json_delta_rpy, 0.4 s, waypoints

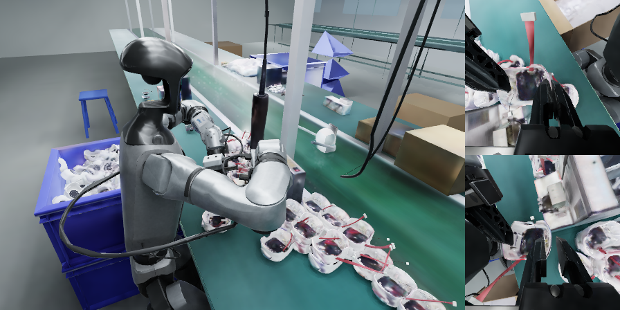R 220 -58 133, 3 56 -83, 94 -30 -17, 18. L 146 -32 124, -11 -69 -71, -91 36 -20, 3. Camera -50 -572 583, 34 80 -50, 92 -39 0

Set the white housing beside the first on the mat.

{"right": {"position": {"x": 1.7, "y": 0.8, "z": 0.1}, "rotation": {"roll": 0.3, "pitch": -0.5, "yaw": -0.1}, "grip": 0.00}, "left": {"position": {"x": -0.6, "y": -0.1, "z": 0.0}, "rotation": {"roll": 0.0, "pitch": -0.1, "yaw": 0.0}, "grip": 0.00}}
